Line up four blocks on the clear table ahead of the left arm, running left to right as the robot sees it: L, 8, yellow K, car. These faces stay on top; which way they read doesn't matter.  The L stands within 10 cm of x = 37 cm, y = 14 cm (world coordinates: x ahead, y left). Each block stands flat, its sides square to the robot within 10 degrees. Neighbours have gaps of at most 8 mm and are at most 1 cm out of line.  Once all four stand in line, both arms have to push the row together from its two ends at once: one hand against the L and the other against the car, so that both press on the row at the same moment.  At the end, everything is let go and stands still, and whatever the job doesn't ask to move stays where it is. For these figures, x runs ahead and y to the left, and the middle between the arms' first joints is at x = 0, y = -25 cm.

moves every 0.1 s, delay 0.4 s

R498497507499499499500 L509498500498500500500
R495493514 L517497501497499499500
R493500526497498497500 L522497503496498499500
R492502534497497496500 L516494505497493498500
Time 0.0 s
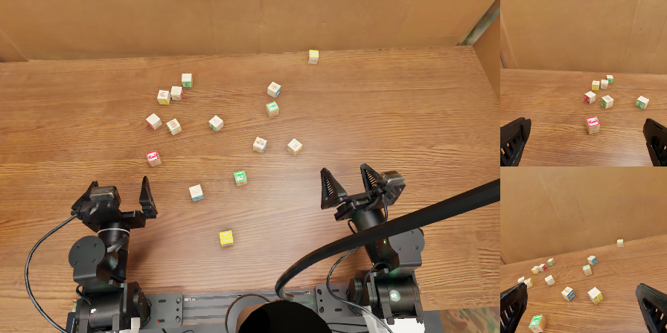C565 R548650324468504595590532529098 L430658321487508599599497513097

R492507539496497494500 L512490507498490497500
R493503530497497495500 L504485505500489497500
R491504526499495494494 L505492505498488496493
R490507526501493492494 L510499506496489494493
R489512526499492492500 L513505507494490493500
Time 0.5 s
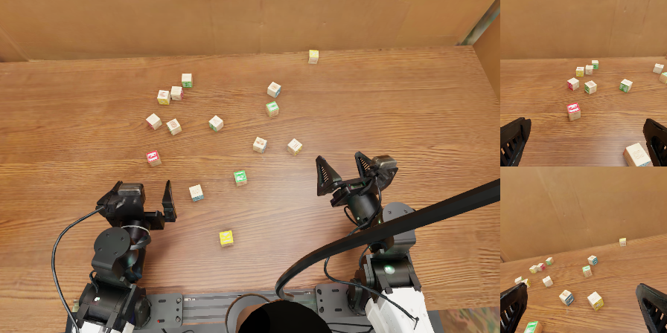C565 R546653333466509594590532530098 L442665322495519598600500505097

R489523519496491490495 L513506506492490492495
R489523513497489488495 L516504507491490490495
R491511510500491490500 L514494507496491490500
R491505514500489490500 L515492508494491489500
R491501521500489489500 L517492509491491489500
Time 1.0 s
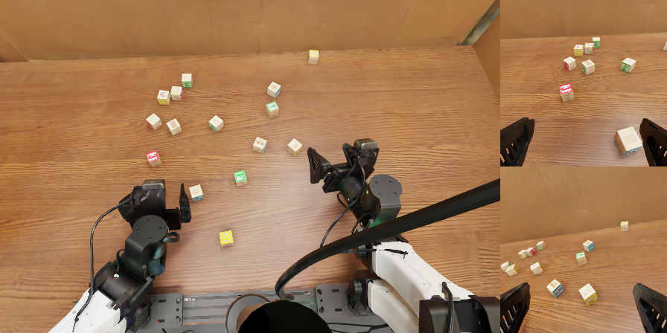C565 R543664343462522590590529531091 L448674323488535593599505512089

R491504524498487488492 L522493511488491488492
R492504523497487487492 L524494512488492487491
R493502522497486486492 L525495511487493486493
R494499522498486486500 L525497510486493486500
R495497521499486487500 L523498510485493487500
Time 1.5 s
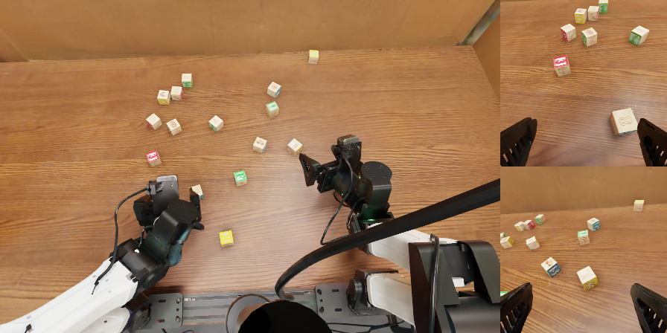C565 R540675346455536581589522540086 L452681322480555581598508519084

R496497520499486487500 L522499511484493487500
R496498519499486487500 L520500511485492488500
R496498519499486487500 L520501511485493488500
R496499519499486487500 L519503511487493489500
R495499519499486488500 L518504511489494490500
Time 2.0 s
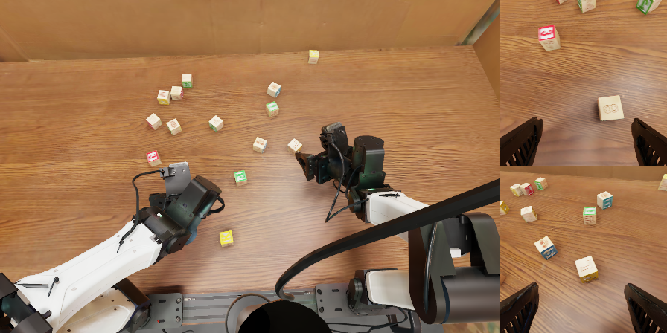C565 R537681351450556567585515551077 L457685322478576561596508525076

R495496517502489492500 L514500510495496492500
R496496516503492494500 L511499510498496493500
R495498514502493495500 L509499510500497494500
R495500514501494495500 L508500512500497495500
R495497512502495496500 L507497512502497496500
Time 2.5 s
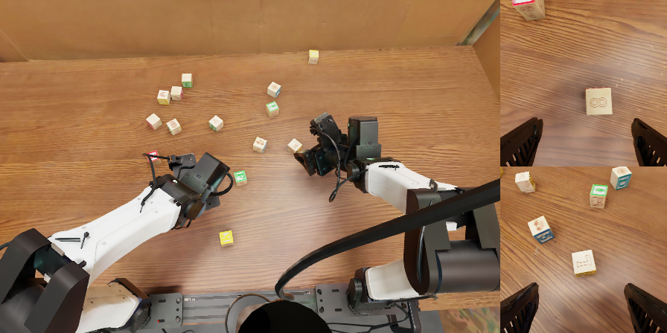C565 R536685354451570552578509562077 L462690323480590540595508530076

R495497512503496497500 L507493512503497496500
R495499512503497497500 L507491513504497496500
R495501512502497497500 L507490513504497496500
R495500513502497498500 L507490513504498496500
R496496513503498498500 L507490513504498496500
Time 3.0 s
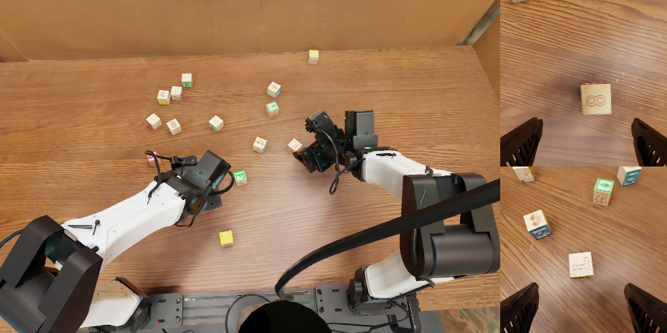C565 R536687356452573548575506566077 L463694322481592535595508531076

R496494511504498499500 L505492510503498497500
R496493510504498499500 L502496505
R496494510504498499500 L501499503
R496494510504498499500
R497494510503498499500
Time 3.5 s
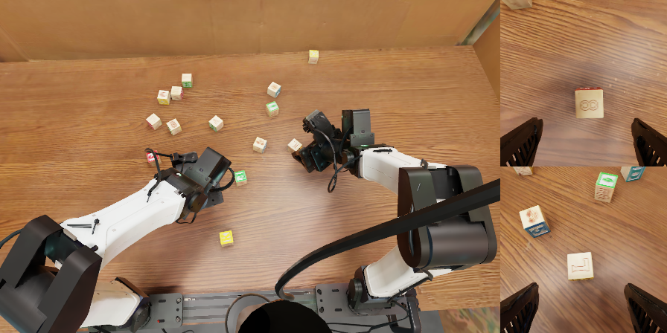C565 R535689357452575546574506567077 L464692324483592536595505532076

R498494508503499499500
R499496506
R499499502
hold
hold
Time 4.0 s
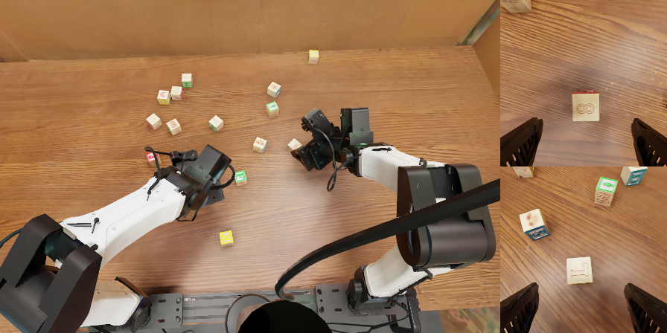C565 R534689359452574547573504568077 L464692325484591537594504533076

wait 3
R496506502500498500500 L499505500
R493512503500497500500 L498511501500499500500
R491517503499496500500 L496517500499498501500
R492517502499496501500 L493521496498498502500
R493514503499497501500 L492522493497498502500
R494510502500497501500 L490521490496499503500
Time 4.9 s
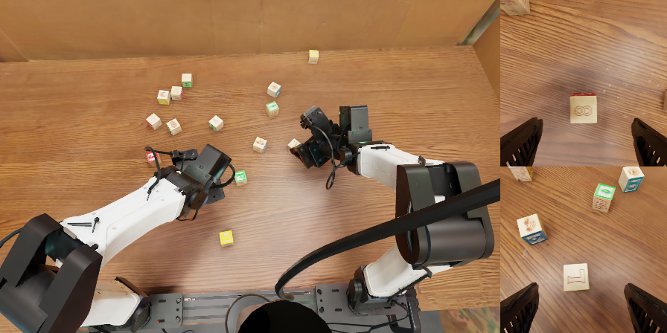C565 R533689360452574548572502569077 L465691327485591539594502533076

R494508501 L490519489496499503500
R495507500 L491518489497499503500
R495508499 L491518490497500503500
R495508499 L491518490496500503500
R495509499 L490518490496500503500
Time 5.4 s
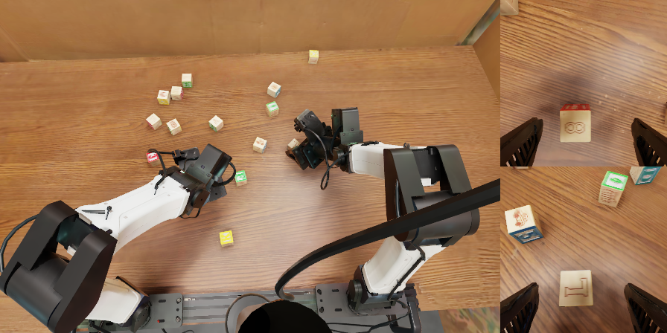C565 R531695362451574546570502571077 L466696330485591540594500535076

R496506499 L491515489496500503500
R498504498 L492513488496501503500
L493511488497501503500
L492510488497501503500
L492510487496501503500
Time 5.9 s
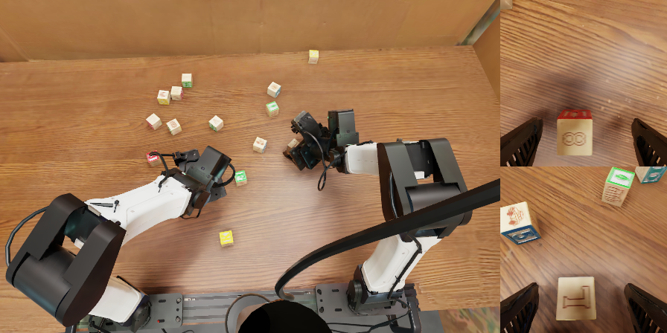C565 R530698363450574546569501572077 L465699330485590540593500536076

L492509488496501503500
L494507491497501503500
L497504494
L498503496
L498502497
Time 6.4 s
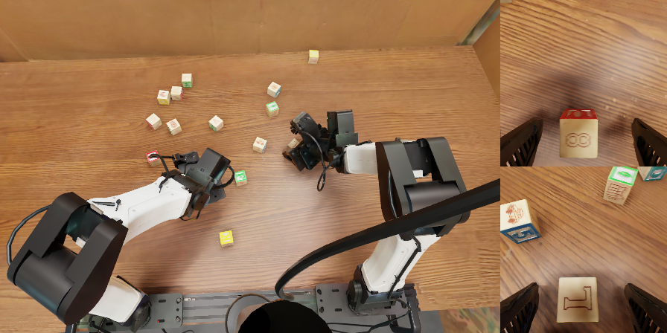C565 R529699363450574546569502573077 L464701329484591539593501536076

L499501498
hold
hold
hold
hold
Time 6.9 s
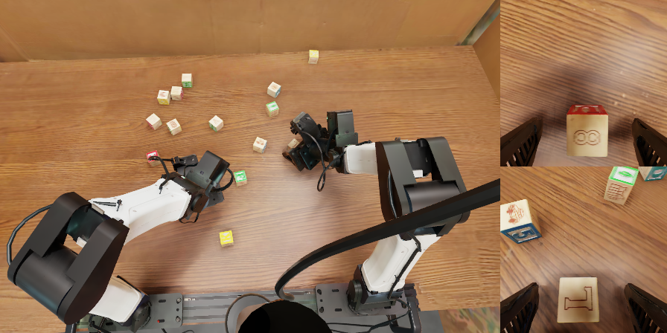C565 R529699363450574545569502573077 L463702327483591537593503536076

R501500499499500500460 L499499501501500500460
R500500499499500500460 L500499501501500500460
R500500500499500500460 L500499501501500500460
R501500500499500500462 L500499501501500499463
R501500500500500500472 L500500500500500499472
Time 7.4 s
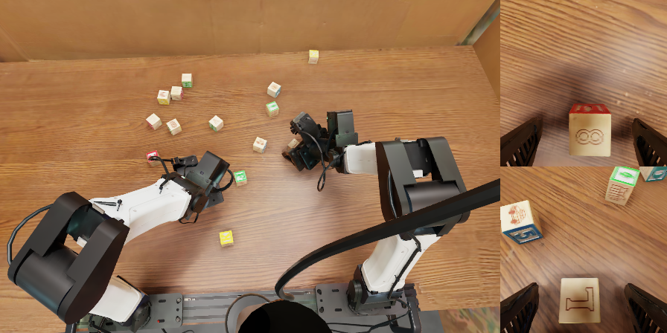C565 R529699363449573545568502573067 L463702327482591537593504536065

R500500500500500500472 L501500500500500499472
R500500500500500500472 L501499500500500499472
R500488501 L501488501
R499476502 L502476502
R488457502501499500490 L490458504501499499490
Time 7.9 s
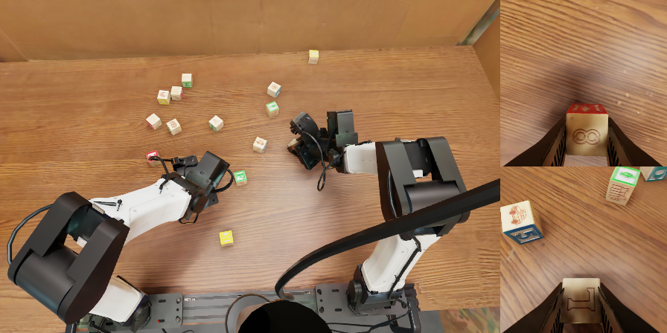C565 R529699363449574545568503573029 L463702327482591537593504536029

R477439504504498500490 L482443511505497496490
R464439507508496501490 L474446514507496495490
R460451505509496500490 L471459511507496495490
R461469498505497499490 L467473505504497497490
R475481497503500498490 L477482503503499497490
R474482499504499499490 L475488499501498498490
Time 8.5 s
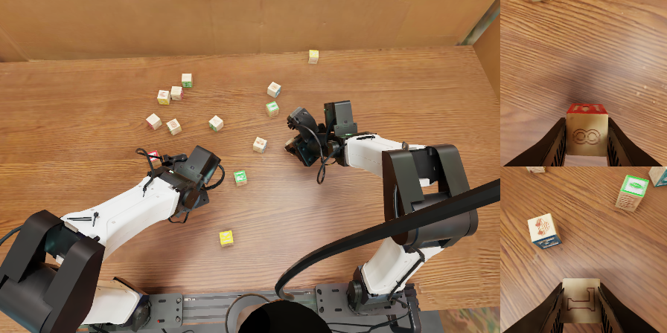C565 R525690361448576539566507575029 L456693324478592532592508538029

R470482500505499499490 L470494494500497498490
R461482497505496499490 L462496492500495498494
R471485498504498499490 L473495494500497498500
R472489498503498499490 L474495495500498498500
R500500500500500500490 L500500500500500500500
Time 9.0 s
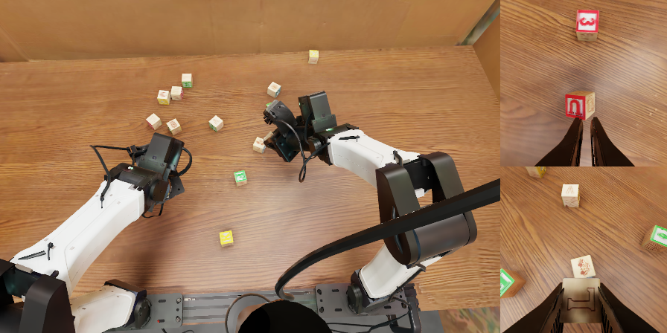C565 R510682358445575536561506579029 L443685326478591535589504546003

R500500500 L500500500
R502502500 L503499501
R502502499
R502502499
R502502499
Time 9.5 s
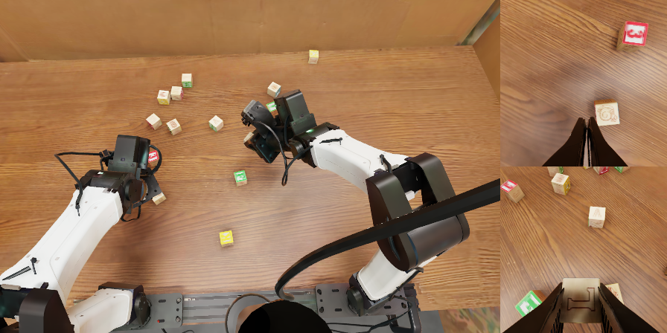C565 R499679356442574534555505583029 L432685323475591533586505551000

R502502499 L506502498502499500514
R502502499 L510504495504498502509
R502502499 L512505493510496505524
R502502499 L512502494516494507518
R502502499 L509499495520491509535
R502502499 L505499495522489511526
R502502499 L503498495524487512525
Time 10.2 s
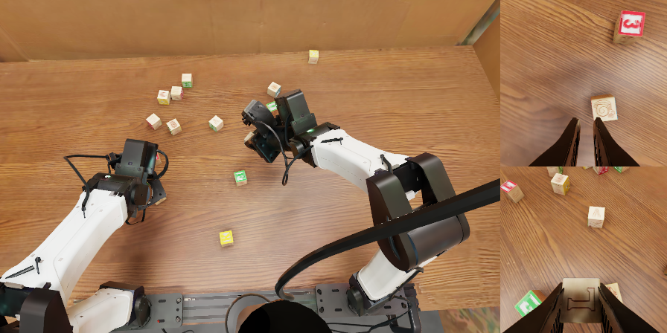C565 R499679356442574534555505583029 L434687322474590534587506550014

R502502499 L502497494525486513513
R502501500 L497494497519488509506
L496495498517488508500
L498494499516490507500
L502497497515492506500
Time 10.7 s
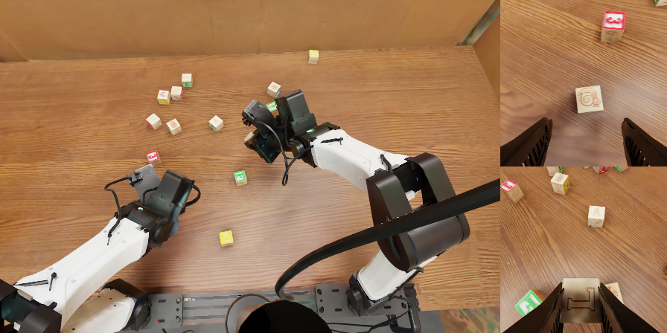C565 R499679356442574534555505583029 L441690320462576553585506553062

L501497497513493504500
L502497498511494503500
L503498498509495502500
L504498498508496501500
L503497500507497500500
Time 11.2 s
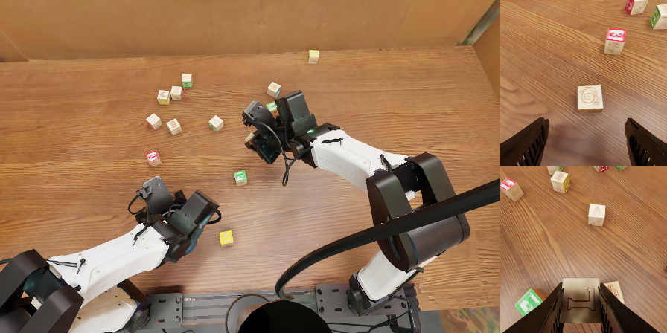C565 R499679356442574534556505583029 L442690318450562561579506560064

L501496501505497500500
L500496501503498500500
L501496501
L501496501
L502496501
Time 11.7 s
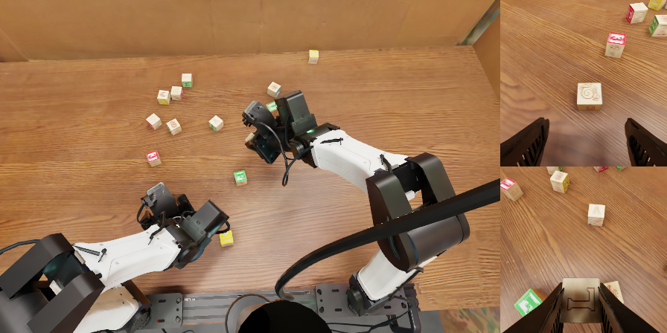C565 R499679356442574534556505583029 L443691317446556563577503564064

L502496502
L502497502
L503497503
L503498502
L503498502
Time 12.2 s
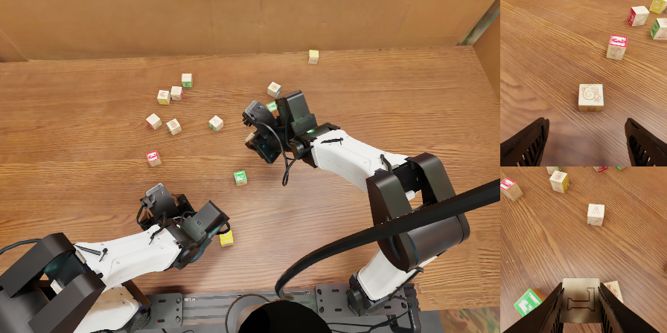C565 R499679356442574534556505583029 L442691317445555563576502565064

L501499501
hold
hold
L496505507
L492510513
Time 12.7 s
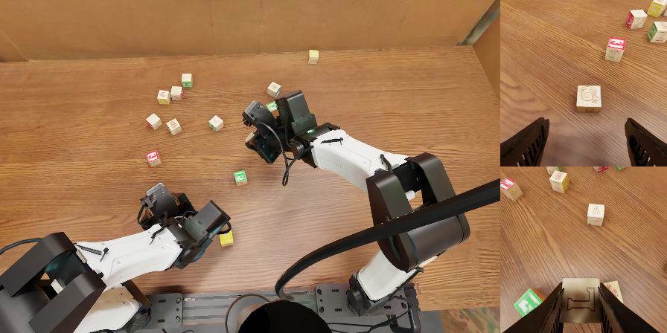C565 R499679356442574534556505583029 L443690318445554564576501565064

L486517513498501503500
L481523506494502506500
L481525501491503507500
L486520497491504506500
L488518496491503505500
L490517496493503503500
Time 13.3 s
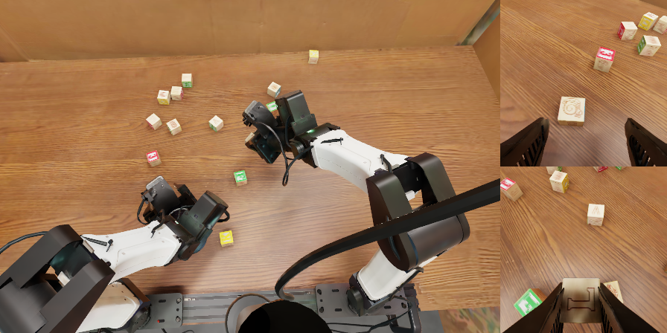C565 R499679356442574534556505583029 L443691324447551567575492566064

L490518497494502502500
L490518496494502502500
L490516495494502502500
L490515495494502502500
L491516495494501502500
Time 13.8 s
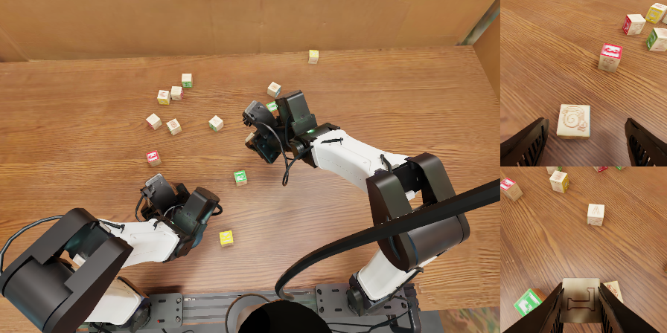C565 R499679356442574534556505583029 L440695327446551567576496564064

L492515493494501502500
L493511493495501501500
L493508494496501500500
L493508494497501500500
L494508493497501500500
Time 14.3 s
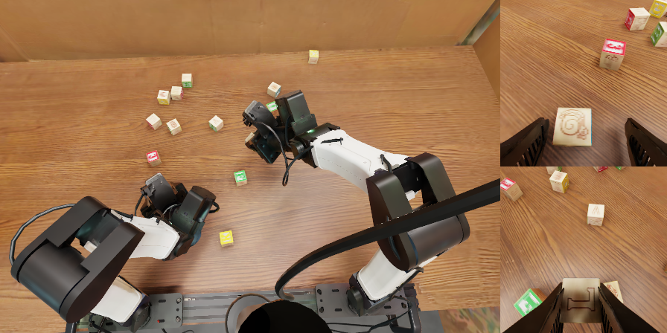C565 R499679356442574534556505583029 L439698328446552566577499564064

L493508492496501501500
L495507494496500501500
L497504497
L499502498
hold
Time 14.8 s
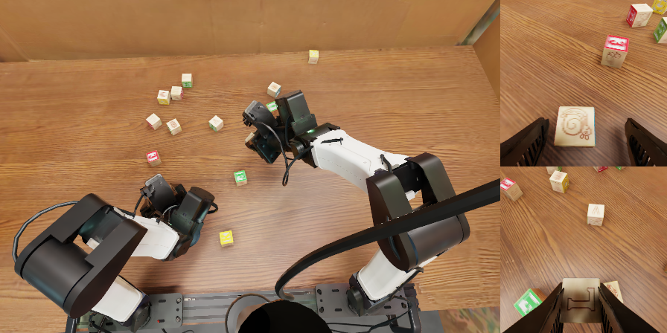C565 R499679356442574534556505583029 L438699327446552566577499563064

hold
hold
hold
hold
hold
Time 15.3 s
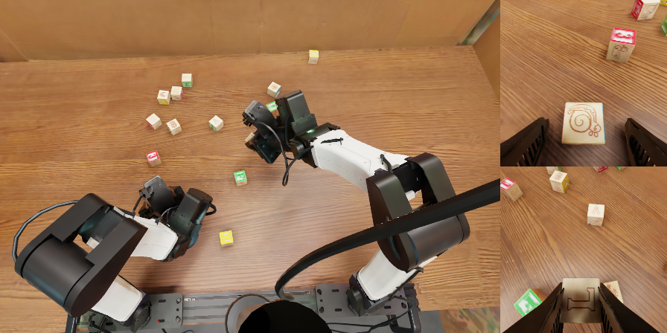C565 R499679356442574534556505583029 L438701326446554565577501563064

L500499500500500500460
L500499500501500500460
L500499501501500500460
L500499501501500500470
L500499501501500500471
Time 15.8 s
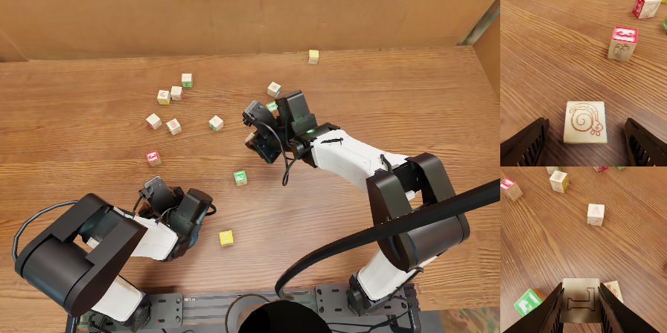C565 R499679356442574534556505583029 L437701326446554564577502563055

L500499501501500500471
L501489502
L501479503
L498469505500499496490
L499462510502497491490
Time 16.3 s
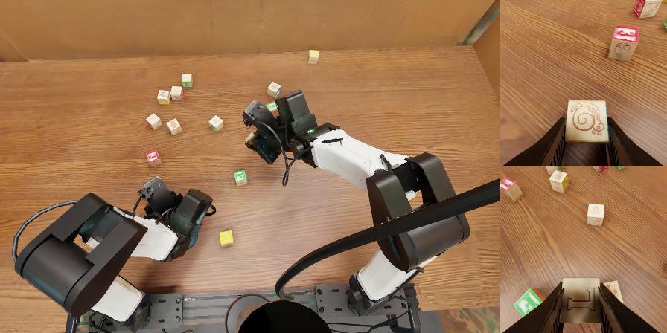C565 R499679356442574534556505583029 L437701326446554564577502563030

L494463511501494484490
L490469508499493480490
R488500497500499500490 L486476505498491476490
R476500494500498500490 L486481504497492474490
R464500493500497500490 L490485505498493476490
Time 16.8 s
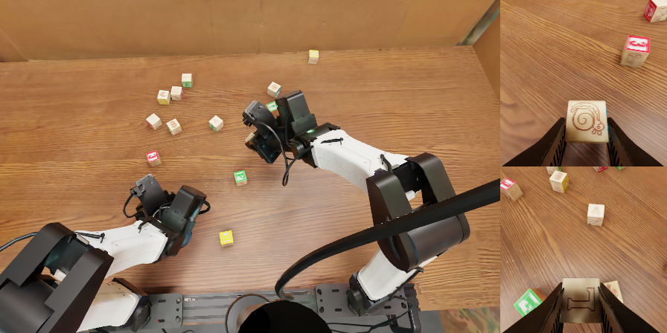C565 R499679356442574534556505583029 L433694323444558559575507565030

R453500491500495500490 L494487505498496478490
R449501493500495501490 L495488506498498480490
R463503497 L499488508501500485490
R464505496499498500490 L499487509501500486490
R460504496500497500490 L495487506500499486490
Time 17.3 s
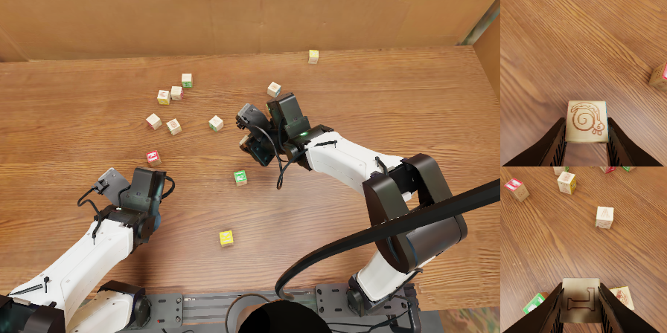C565 R494679353442574533554505584029 L423689319451576543562496578030

R452504493500494500490 L490486506500497485490
R460505494500495500490 L495486508502499488490
R461505494500495499490 L496487508501500488490
R459505493499495499490 L493488506500499487490
R452506491499493499490 L488489506499498486490
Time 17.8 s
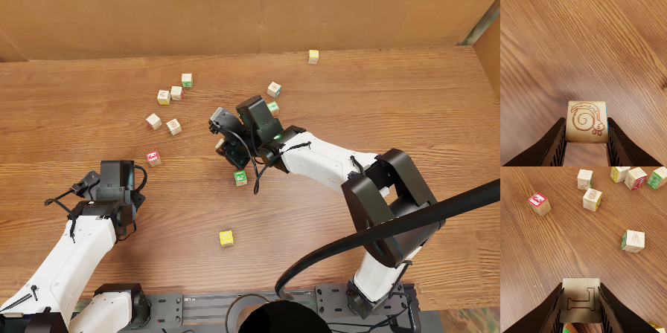C565 R479679350439574530548504588029 L418689316462586534554491584030

R461507491499495499490 L493490508500500489490
R462508490499495499490 L494491508500500488490
R459508490498494499490 L491491506499499487490
R452508489499493499490 L486490505499497486490
R462508490499494499490 L491490508501499489490
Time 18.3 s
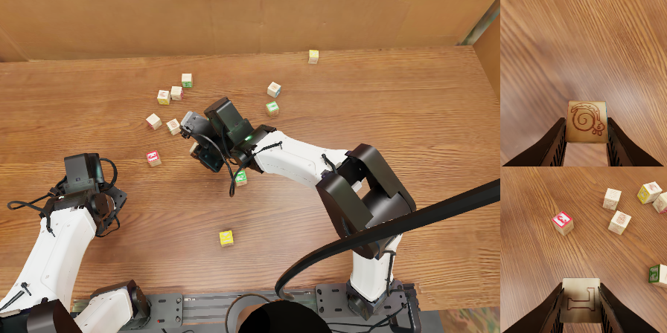C565 R463678347436573525540503592029 L412688314473593527544487589030

R462509488499494499490 L490490508501499488490
R459509489499493499490 L487491506499498486490
R458510489499492499490 L484492506499497487490
R456512486499490499490 L481492506499496485490
R454514485499488499490 L478493503498495482490
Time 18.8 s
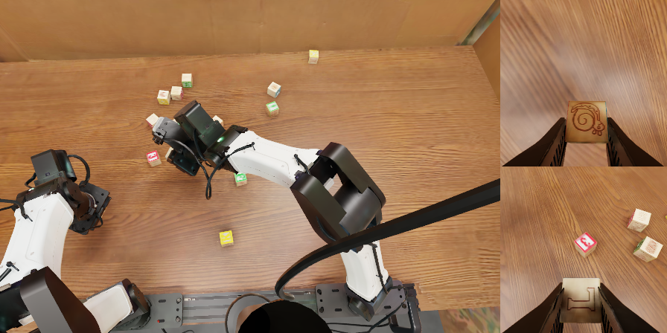C565 R449678344435573520532503595029 L407689311486597519536487593030

R464512487500490499490 L483493507501497487490
R465513484500488499490 L482494508501497487490
R464514484499487499490 L481494505499495484490
R461515485500485500490 L475498504497492481490
R463519482499483500490 L476500504497491481490
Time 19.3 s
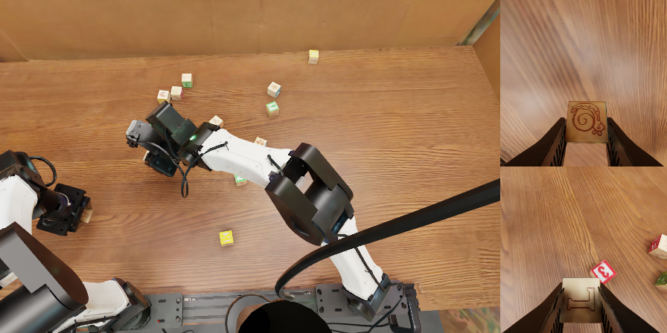C565 R435679342434574514524503597029 L399689308504600509523490597030

R467520481499483500490 L480500506498491481490
R469519482499483501490 L482501507498491481490
R472519483499485501490 L484502507497491481490
R474519483499486501490 L485504507497490482490
R477521482499489500490 L487505508498491486490
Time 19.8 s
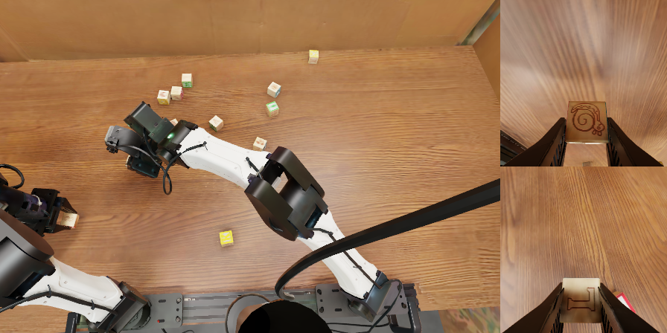C565 R424682340434575506512502599029 L392690305527596501510497599030

R478521483499491500490 L488506508500492489490
R480523483499493500490 L491507508502495493490
R481524484499494500490 L492509508503496496490
R486521485498495499490 L495505508503498498490
R487521485498496499490 L495505509503498499490
